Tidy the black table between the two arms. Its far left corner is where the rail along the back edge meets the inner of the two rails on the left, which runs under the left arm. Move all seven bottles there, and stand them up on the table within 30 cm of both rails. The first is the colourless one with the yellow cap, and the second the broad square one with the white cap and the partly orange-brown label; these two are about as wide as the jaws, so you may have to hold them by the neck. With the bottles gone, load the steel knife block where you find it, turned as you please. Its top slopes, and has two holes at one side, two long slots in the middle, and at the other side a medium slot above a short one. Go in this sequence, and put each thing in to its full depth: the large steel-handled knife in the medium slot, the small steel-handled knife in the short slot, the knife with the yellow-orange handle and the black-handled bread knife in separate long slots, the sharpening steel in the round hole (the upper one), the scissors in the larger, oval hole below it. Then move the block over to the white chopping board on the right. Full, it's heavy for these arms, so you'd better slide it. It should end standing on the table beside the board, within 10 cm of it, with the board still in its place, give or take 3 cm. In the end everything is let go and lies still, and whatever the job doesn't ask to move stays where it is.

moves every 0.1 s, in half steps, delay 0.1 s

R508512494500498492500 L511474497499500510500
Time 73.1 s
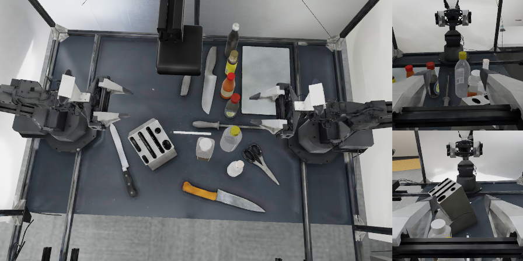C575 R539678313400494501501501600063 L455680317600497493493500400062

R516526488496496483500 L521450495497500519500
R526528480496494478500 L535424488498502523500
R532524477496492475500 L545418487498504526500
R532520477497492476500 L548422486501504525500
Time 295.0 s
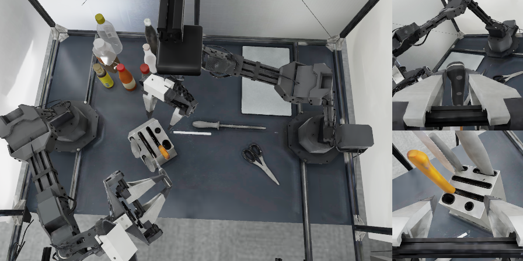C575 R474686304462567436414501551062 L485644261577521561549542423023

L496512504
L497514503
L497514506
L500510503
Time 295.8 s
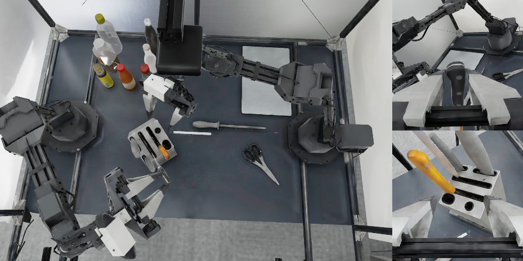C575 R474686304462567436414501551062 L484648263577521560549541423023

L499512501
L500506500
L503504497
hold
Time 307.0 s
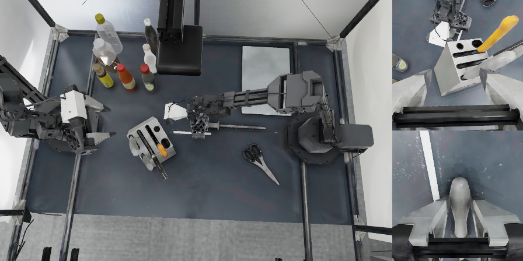C575 R506758325509600500505500600026 L445673301569569522526504404061

R500500500500500500475
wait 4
R501476501
R503452500499498501490
R504424498495490512490
R503402497493482523490
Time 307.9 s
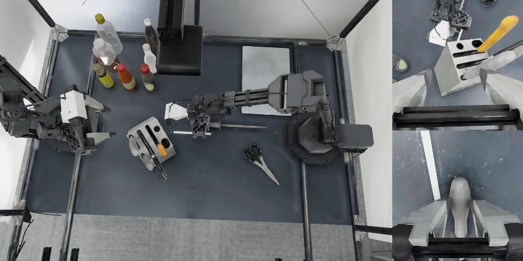C575 R507756325510599499504501600026 L445673301569569522526504404061

R507394495489476530490
R511398497487474535490
R511400497486474536490
R511400494486472536490
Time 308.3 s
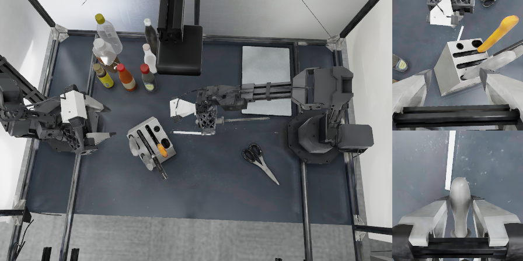C575 R509741323495600492487507599026 L445673301569569522526504404061

R508402488487472535490
R505400483486472536490
R500402476486472533490
R496400472485472535490
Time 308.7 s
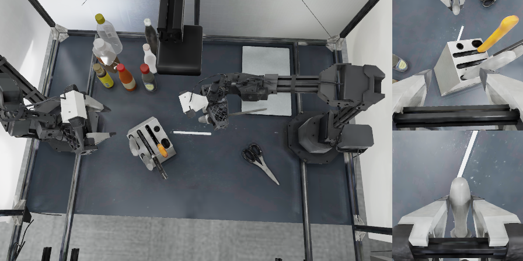C575 R511725320478596482466510594026 L445673301569569522526504404061

R491400465484470532490
R487398458484470532490
R478394453486470533490
R469388448486468536490
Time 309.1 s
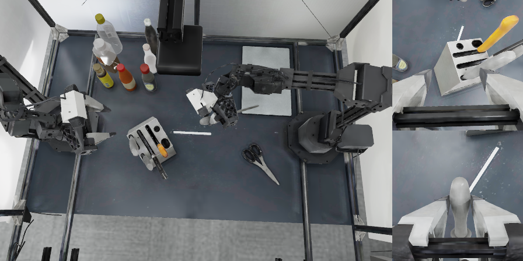C575 R510711313468589468447511584026 L445673301569569522526504404061

R466384445483468536490
R466384439485466535490
R466384436485466535490
R466382434483466536490
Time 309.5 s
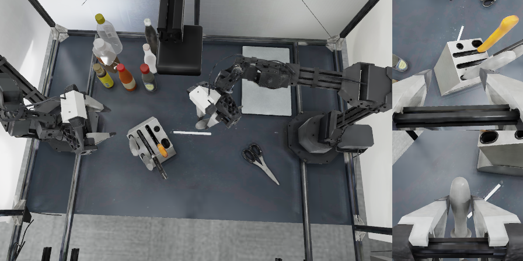C575 R506697306461581456433507574026 L445673301569569522526504404061

R463384437483466536490
R463388439485466535490
R461388442483466533490
R459386444483466533490
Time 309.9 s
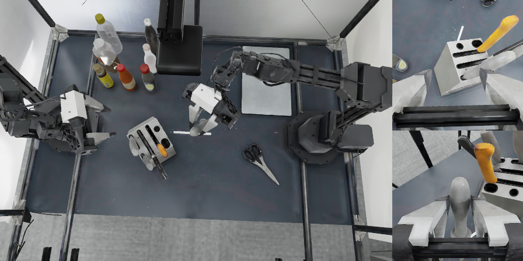C575 R500676295456567440417497556026 L445673301569569522526504404061

R458384445483466536490
R458384445483466536490
R459384447483466536490
R459382449483466536490
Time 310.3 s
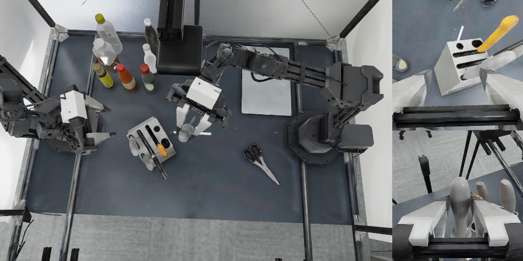C575 R492659287458553426410484540026 L445673301569569522526504404061

R465396455484470532490
R471410460487474529490
R483448477491484519490
R494476489495490512490
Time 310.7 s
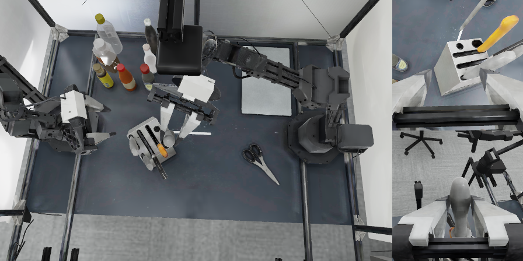C575 R485645280463541417408472527026 L445673301569569522526504404061

R500492497496494507490
R500496500496496507490
R499498501496498504490
R499498504
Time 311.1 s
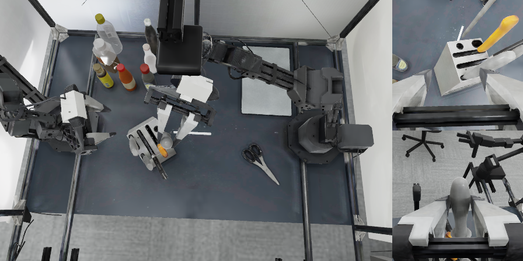C575 R484645279464539415408470525026 L445673301569569522526504404061

R500492503
R501488501
R501486501496500504490
R501488501
R501488501
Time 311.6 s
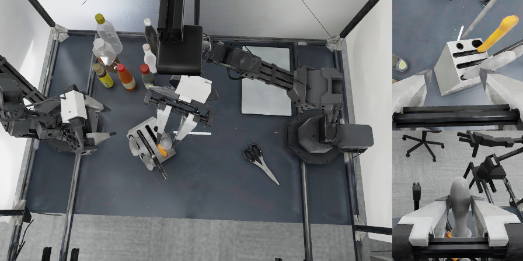C575 R484646279465539415408470525026 L445673301569569522526504404061

R503488503
R503490503
R503492503
R503494500
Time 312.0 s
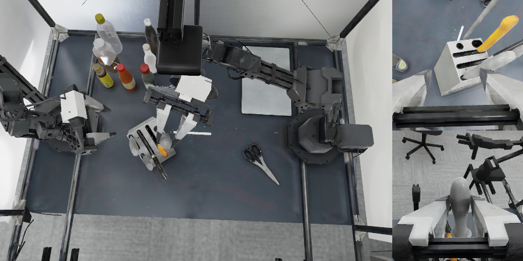C575 R484645280464537414408470525026 L445673301569569522526504404061

R503492500
R504494498
R504494498
R504496498
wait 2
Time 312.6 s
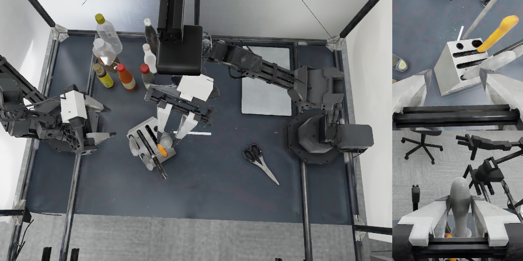C575 R484644280464537414408469525026 L445673301569569522526504404061

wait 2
R501504501499498501490
R503510506497498503490
R500514508
R498514509
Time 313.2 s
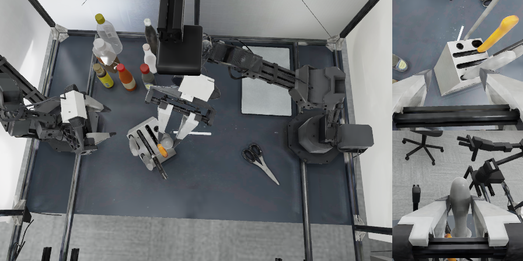C575 R485646280465536414408468524026 L445673301569569522526504404061

R498512509
R497512506
R497512506
R497510506
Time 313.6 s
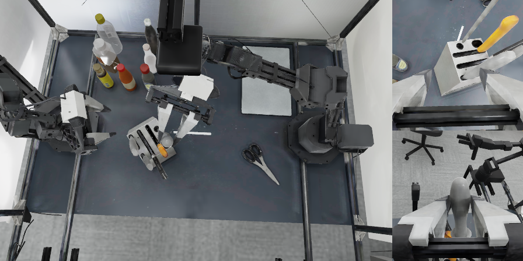C575 R484648281465536414408468524026 L445673301569569522526504404061

R496514507
R496514507
R497510506
R497508506
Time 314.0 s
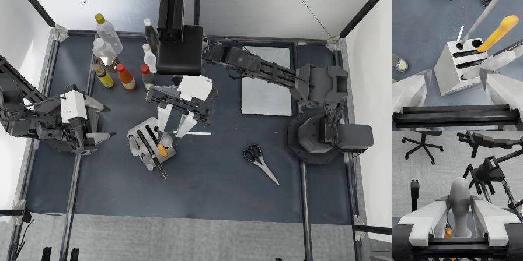C575 R484650282465536414408468524026 L445673301569569522526504404061

R499510504
R497512506
R496512507
R496508507
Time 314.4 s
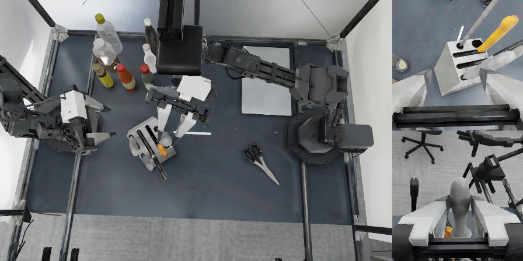C575 R483652282465536414408468524026 L445673301569569522526504404061

R499506504
R500504503
hold
hold
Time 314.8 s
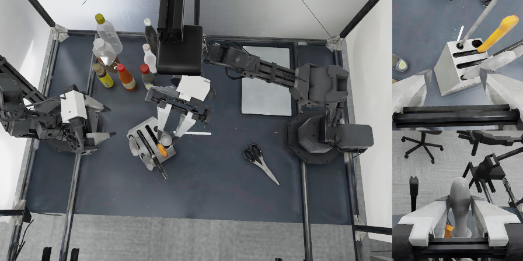C575 R483653283465536414408468524026 L445673301569569522526504404061

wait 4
R496514504
R493524510
R488548519
R484564526
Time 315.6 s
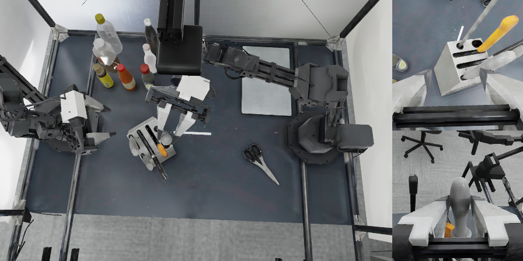C575 R483655284465536414409467524026 L445673301569569522526504404061

R480576531
R477584531
R481566521
R480570522497500494490
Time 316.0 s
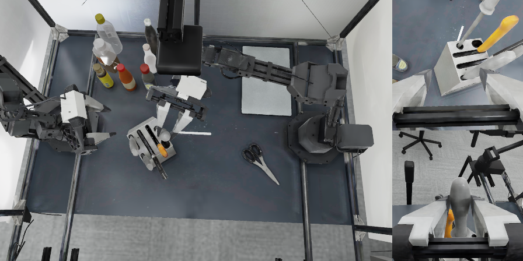C575 R481665289464535414409466524026 L445673301569569522526504404061

R478576524
R481566521
R483566522497500494490
R482566519
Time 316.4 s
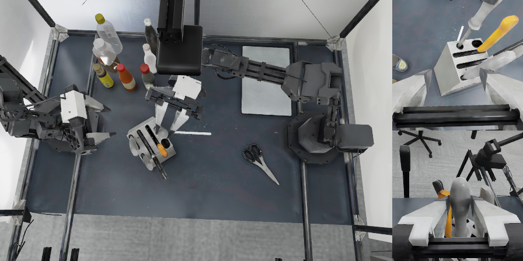C575 R479674292464535413409466524026 L445673301569569522526504404061

R482564519
R484558518
R487550515
R491544510
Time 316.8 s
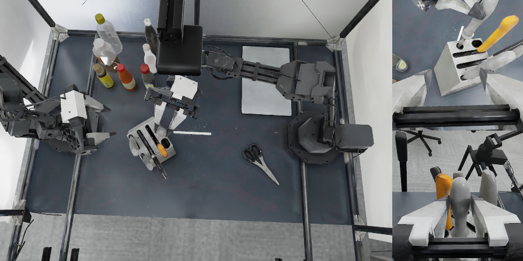C575 R476682295464534413409466524026 L445673301569569522526504404061

R492540509
R492538509
R492534509
R492530506
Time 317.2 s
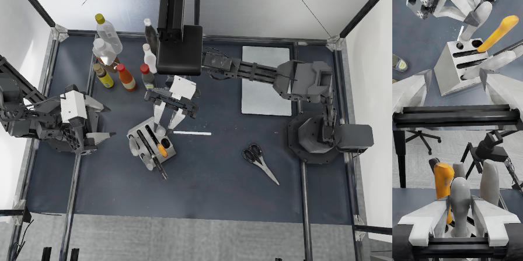C575 R476686297464534413409466524026 L445673301569569522526504404061

R495530506
R495530506
R492532506
R493528505
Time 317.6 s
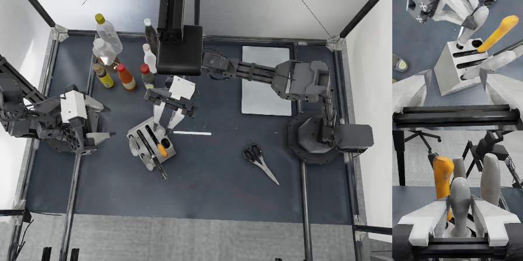C575 R475688298464534413409466524026 L445673301569569522526504404061

R496524504
R496518502
R497516500
R497516500
R497516500
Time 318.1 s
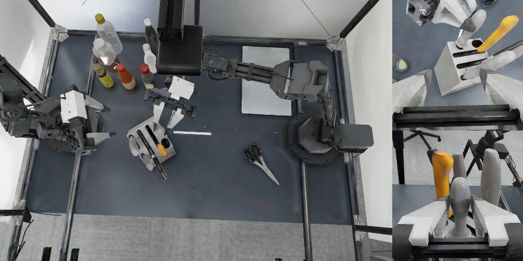C575 R475689298464535413409467524026 L445673301569569522526504404061

R499510499
R500510500
hold
hold
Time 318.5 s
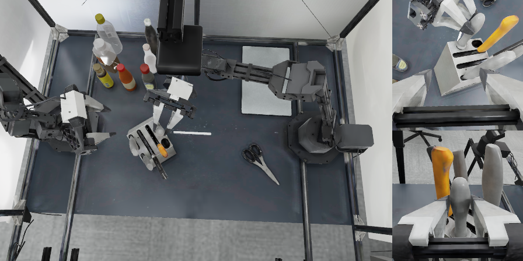C575 R474691298465535413409468525026 L445673301569569522526504404061

hold
R500500500501500499514
R500500500501500499512
R500500500500500500510
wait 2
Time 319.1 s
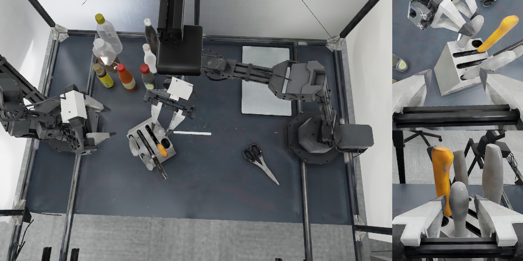C575 R474691298465535413409468524036 L445673301569569522526504404061

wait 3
R508492524
R518482546
R535482559506498500500
R547482562511496502500
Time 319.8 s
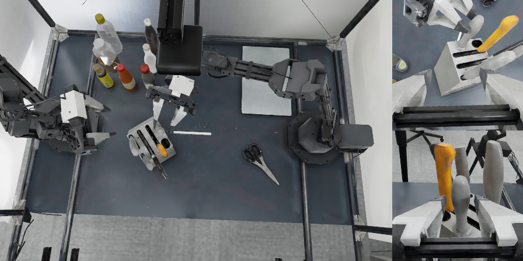C575 R476691302466535413408469524036 L445673301569569522526504404061

R562496527523490502500
R572514498531484501500
R560520484527484500500
R561526477527482500500
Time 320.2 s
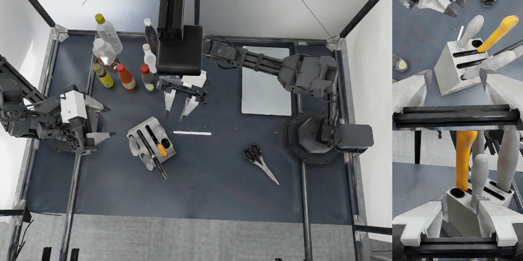C575 R484693309469544416407468517036 L445673301569569522526504404061

R568534473530482500500
R564528474528484502500
R565530476528484502500
R570536480528484502500
